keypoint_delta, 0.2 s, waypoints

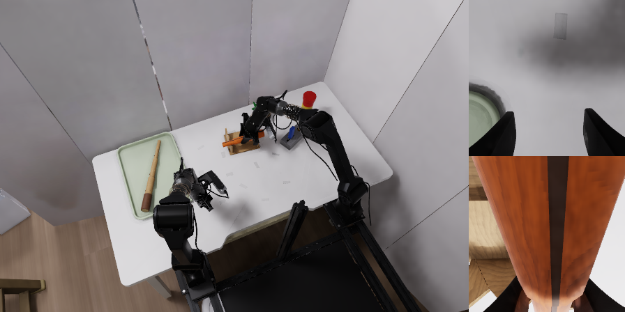R 34 1224 853, -40 91 -12, 29 0 -96, 27. L -125 1196 556, 17 98 12, 59 0 -81, 45. Camera 1292, 0 85 53, 100 1 0

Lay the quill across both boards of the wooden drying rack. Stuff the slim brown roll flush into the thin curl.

R500503501499498494495499509 L500500500
